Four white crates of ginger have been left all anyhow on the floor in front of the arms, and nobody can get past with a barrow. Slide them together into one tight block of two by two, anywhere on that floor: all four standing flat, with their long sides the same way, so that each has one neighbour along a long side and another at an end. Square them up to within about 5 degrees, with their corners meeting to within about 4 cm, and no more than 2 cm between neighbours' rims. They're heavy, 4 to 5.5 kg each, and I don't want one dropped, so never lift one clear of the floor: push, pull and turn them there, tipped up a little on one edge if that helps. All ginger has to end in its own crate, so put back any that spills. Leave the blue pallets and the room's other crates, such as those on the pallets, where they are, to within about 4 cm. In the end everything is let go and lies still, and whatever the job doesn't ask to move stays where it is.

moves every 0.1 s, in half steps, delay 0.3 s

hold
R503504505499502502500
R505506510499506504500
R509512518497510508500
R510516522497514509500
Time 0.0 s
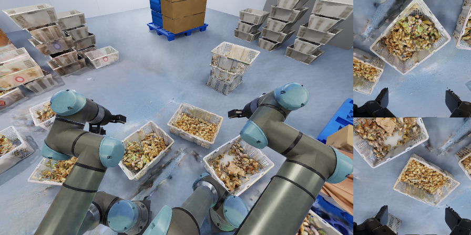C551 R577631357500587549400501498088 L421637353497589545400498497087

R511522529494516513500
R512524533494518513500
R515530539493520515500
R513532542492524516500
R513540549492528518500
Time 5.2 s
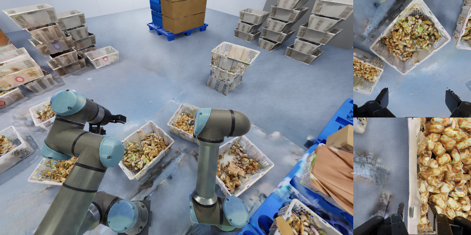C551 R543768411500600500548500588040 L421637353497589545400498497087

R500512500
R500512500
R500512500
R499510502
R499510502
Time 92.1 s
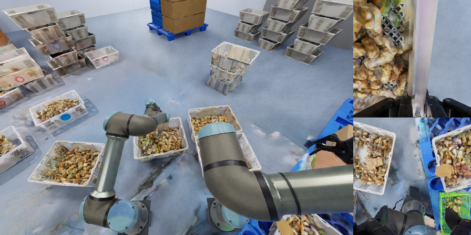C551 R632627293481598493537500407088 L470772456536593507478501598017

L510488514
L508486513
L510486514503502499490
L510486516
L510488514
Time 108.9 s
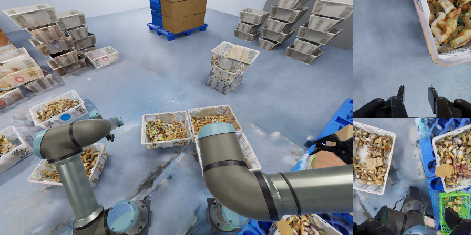C551 R632627293481598493537500407088 L348764392502599488405506531040

L476498412494484506500
L491498463497494503500
L498500493
hold
hold
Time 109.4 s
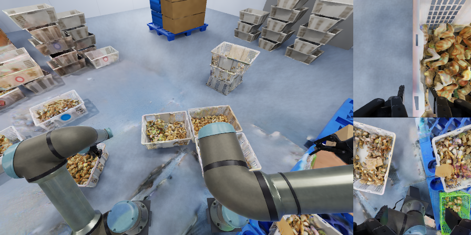C551 R632627293481598493537500407088 L336763357498598479400500508040

hold
L496512499
L493524496
L492534493
L494526494
L497520495
L497518495
L499518496
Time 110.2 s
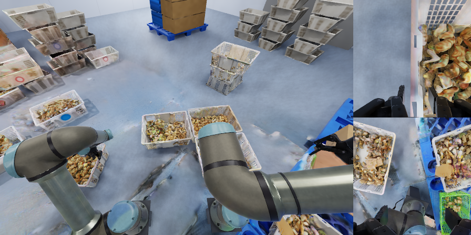C551 R632627293481598493537500407088 L335766356498598479400500508040

L499518496
L499516496
L500516494
L500514494
L502514494
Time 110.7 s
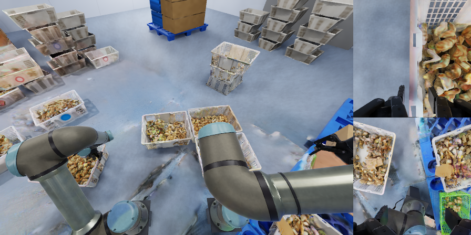C551 R632627293481598493537500407088 L335770356498598479400500508040

L499516496
L499516496
L499516496
L499514496
L499516496
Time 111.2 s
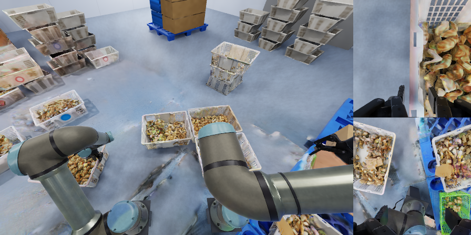C551 R632627293481598493537500407088 L335772355498598479400500508040

L500516494
L500518494
L500520494
L500522494500500500494
L500522494500500500494
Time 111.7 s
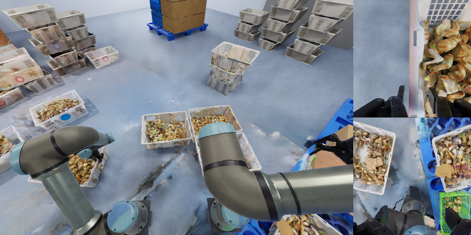C551 R632627293481598493537500407088 L335775354498598479400500508040

L500516494500500500494
L500516494
L502514494
L501514496
L501508496500500500492
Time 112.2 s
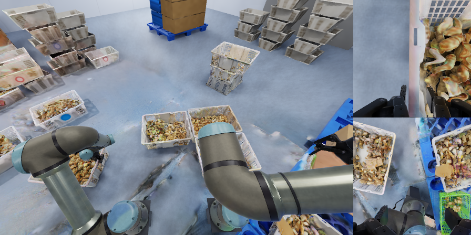C551 R632627293481598493537500407088 L335778354498598479400500508034

L501504498500500500492
L501502498500500500492
hold
hold
hold
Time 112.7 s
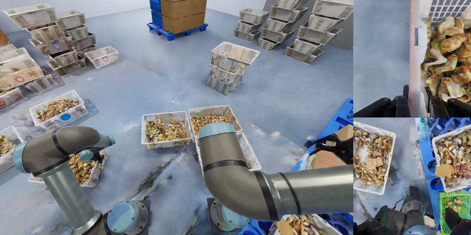C551 R632627293481598493537500407088 L335780353498598480400499508026

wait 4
L500500500498500499494
L500500500500500500494
L499496502500500500487
L499494502500500500493
L497492501500500500486
L497488501500500500489
L495486503502500501483
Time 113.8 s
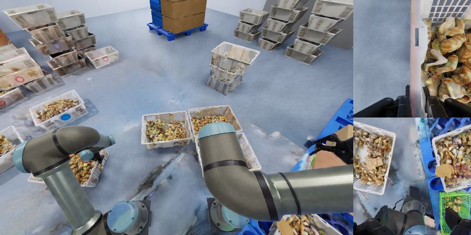C551 R632627293481598493537500407088 L335780353498598479400500508019

L494484504502500501483
L494484506502500501483
L494482506
L494482506
L493482508
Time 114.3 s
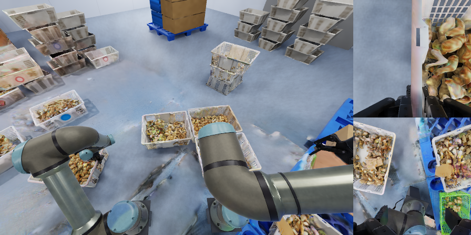C551 R632627293481598493537500407088 L335779353499598479400500508017

L493482508
L493482508
L493486508
L495488509
L495490509
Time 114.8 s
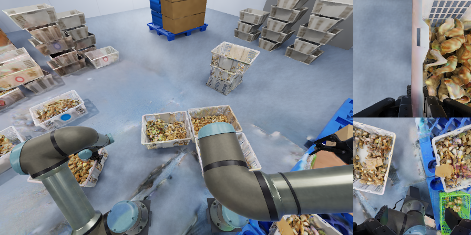C551 R632627293481598493537500407088 L334776353499598478400501508016

L496492507
L496492507
L496492507
L496492507
L496492507
L497492508
L497490508
L500490506
L503488505
L505490504
L507490504
L509490503
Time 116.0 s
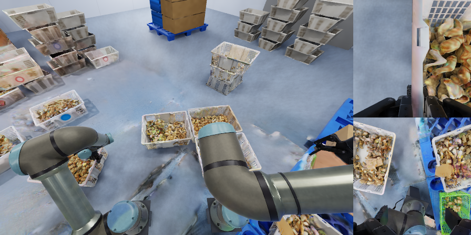C551 R632627293481598493537500407088 L334775353499598478400500508016

L509490503502502501490
L512490502
L512492502
L514492502
L512494502
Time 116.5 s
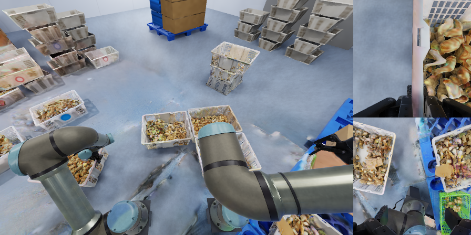C551 R632627293481598493537500407088 L335775352498598479400500509016

L514494502501502498490
L514494502
L515494501
L515494501
L515494501502502501490
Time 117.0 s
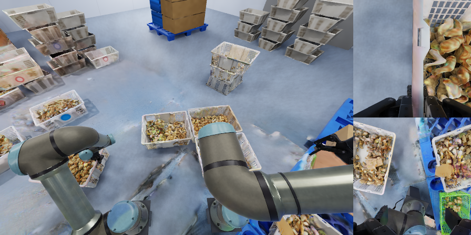C551 R632627293481598493537500407088 L338774351498598478400500509016

L514494502
L515494501
L512494502
L514494502
L514494502
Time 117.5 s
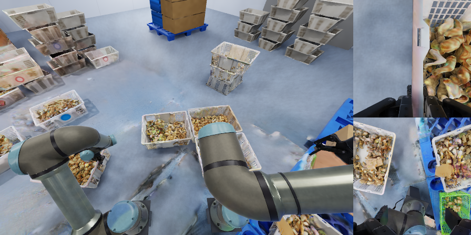C551 R632627293481598493537500407088 L341774350498598478401500510016

L515494501502502501490
L515494501
L514494502
L514494502
L512494502
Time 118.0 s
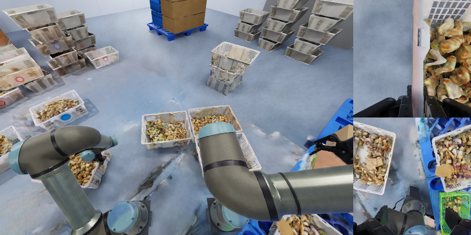C551 R632627293481598493537500407088 L343774349498598478401500511016

L512494502
L512494502503502499490
L514494502
L514494502
L516494503
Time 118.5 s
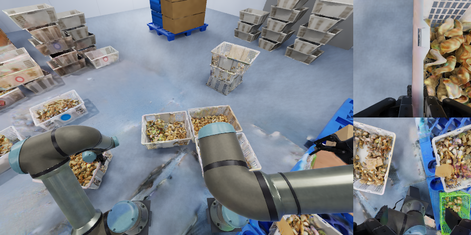C551 R632627293481598493537500407088 L345774348497598478401500511016

L515494501
L515494501
L515494501500502500490
L514496502
L514496502
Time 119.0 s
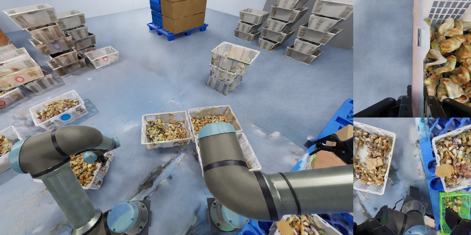C551 R632627293481598493537500407088 L348774347497598479401500512016

L515496501
L515494501
L515494501
L514494502
L515496501503502499490
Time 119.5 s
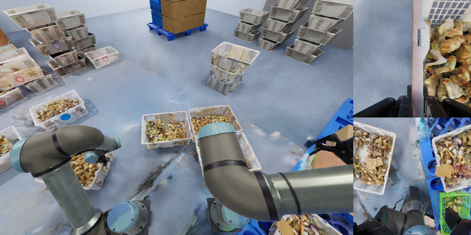C551 R632627293481598493537500407088 L351774346497598478401500513016

L515496501
L515494501
L516494503
L514494502
L514496502
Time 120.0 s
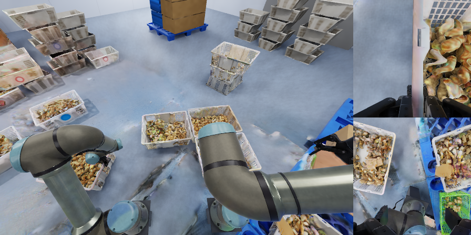C551 R632627293481598493537500407088 L353774345497598479401500514016

L515496501
L515496501502502501490
L515494501
L515494501
L514494502
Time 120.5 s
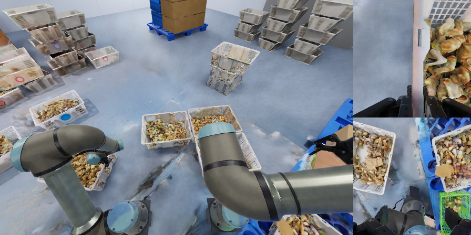C551 R632627293481598493537500407088 L356774344497598479401500514016

L515496501
L514496502
L515496501
L514494502
L515494501501502498490
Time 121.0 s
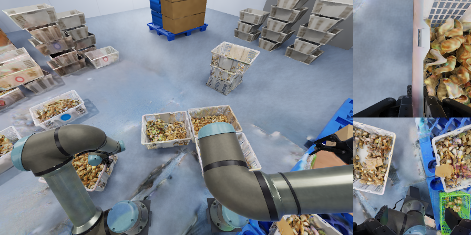C551 R632627293481598493537500407088 L359774343497598479401500515015

L514494502
L515496501
L515496501
L515496501
L515496501
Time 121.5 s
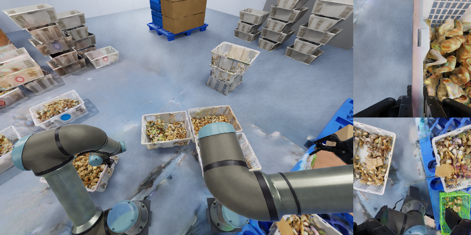C551 R632627293481598493537500407088 L361774343497598478401500516016

L516496501
L516496501502502501490
L516496501
L515496501
L512494502
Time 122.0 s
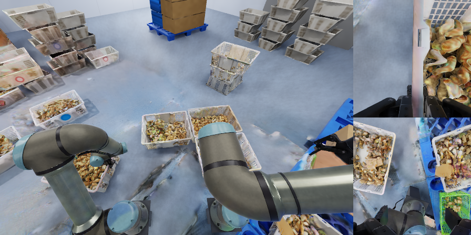C551 R632627293481598493537500407088 L364774342497598478401500516016

L515494501
L515496501
L515496501
L514496502
L514496502
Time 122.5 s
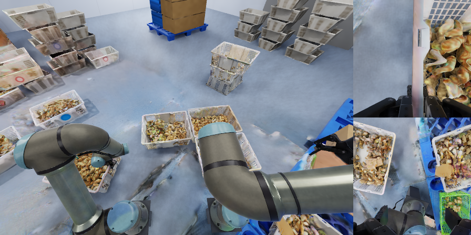C551 R632627293481598493537500407088 L367774341496598479401500517015

L511496504
L509496503
L510496501
L510496501503502499490
L510496501
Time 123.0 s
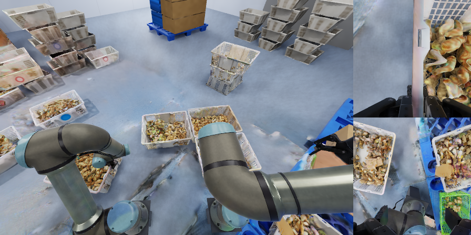C551 R632627293481598493537500407088 L369774340496598479401500517016

L509496503
L511496506
L509496505
L509496503
L508496503
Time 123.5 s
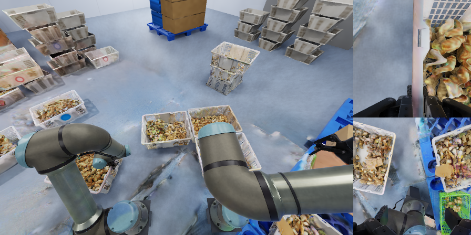C551 R632627293481598493537500407088 L370774339496598479402500518016

L509496503
L509496503
L508496503
L508496503
L507496504
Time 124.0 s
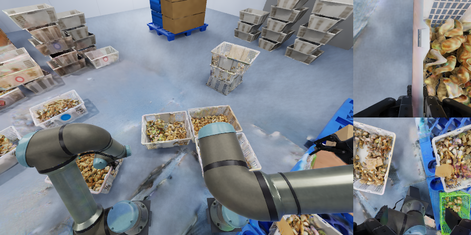C551 R632627293481598493537500407088 L371774339496598479402500518016

L509496503
L509496503
L508496503
L505496504
L503496505
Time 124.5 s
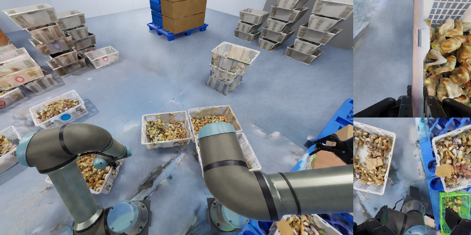C551 R632627293481598493537500407088 L372774339496598479402500518016

L503496505
L503496505
L503496505
L503496505
L503496505
L503496505
L505496504500502500490
L505496504500504500490
L508494503
L508494503
L509494503
L512496502
L514494502
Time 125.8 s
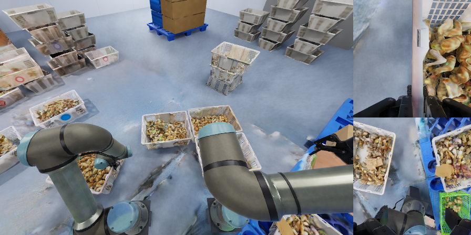C551 R632627293481598493537500407088 L373773339496598479402500519016

L514494502
L514494502
L515496501503502499490
L516496501
L514496502
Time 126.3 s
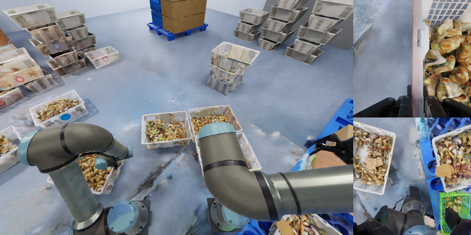C551 R632627293481598493537500407088 L375773338495598478402500520015

L516496503
L514496502
L516496501
L514496502
L514496502
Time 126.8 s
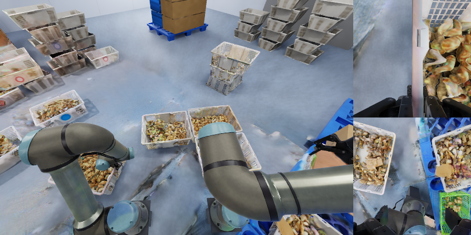C551 R632627293481598493537500407088 L378773337496598479402500520015

L514496502
L516496501
L516496501
L514496502
L514496502
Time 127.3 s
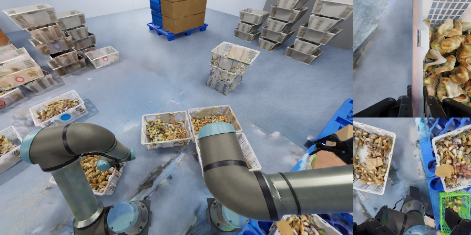C551 R632627293481598493537500407088 L381773336496598479402500520015

L514496502
L516496501
L516496501
L516496501
L514496502
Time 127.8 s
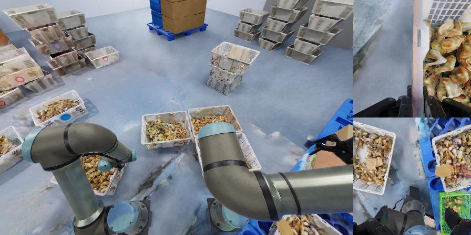C551 R632627293481598493537500407088 L383773336496598479402500520015

L514496502502502501490
L516496503
L516496503
L514496502
L515496501
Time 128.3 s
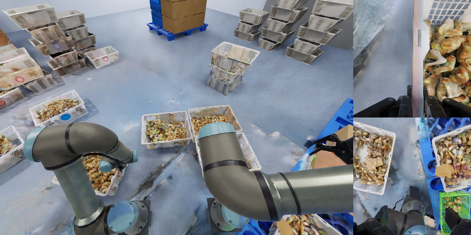C551 R632627293481598493537500407088 L386773335495598479402500521015

L515496501
L516498503
L516498503
L516498503
L515496501
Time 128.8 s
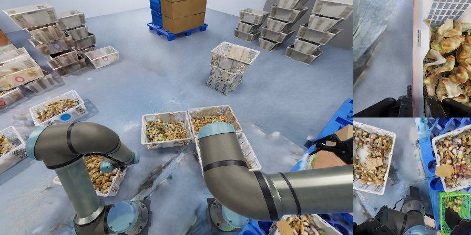C551 R632627293481598493537500407088 L389773334495598479402499521015

L515496501
L516496501
L516498501
L516496503
L516496503
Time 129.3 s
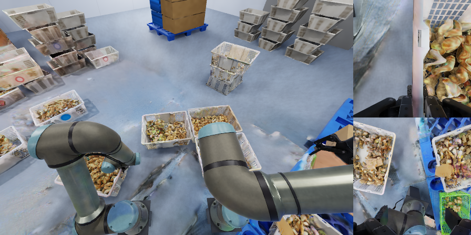C551 R632627293481598493537500407088 L392773334495598479402499521015

L516496503
L516496501
L515496501
L516496501
L516498503
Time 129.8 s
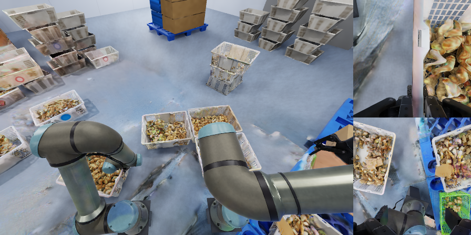C551 R632627293481598493537500407088 L394772333495598479402499521015

L516498503
L514496502
L516496501501502498490
L516496501
L516498501
